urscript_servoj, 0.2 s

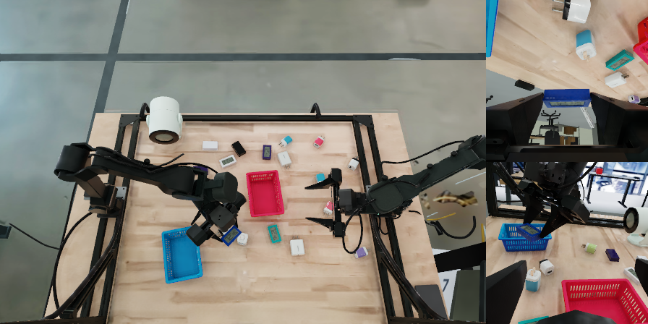R joints 24 40 16 12 27 -2, -44 -172 221, 6 98 -18, 99 -4 13, 80. L joints -5 98 69 -31 23 33, -107 58 141, -44 -42 -80, 71 -71 -1, 57. Camera -305 14 1041, 43 0 -90, 0 -100 0
servoj([0.4238, 0.6911, 0.2779, 0.2025, 0.4718, -0.0305]) # right
rq_move(0) # right
servoj([-0.0884, 1.7123, 1.2028, -0.5450, 0.4075, 0.5760]) # left
rq_move(72) # left

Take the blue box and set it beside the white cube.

servoj([0.4849, 1.0713, 0.5766, -0.0030, 0.4765, 0.1682]) # right
servoj([-0.1853, 1.6753, 1.2046, -0.4808, 0.1776, 0.2114]) # left
rq_move(202) # left
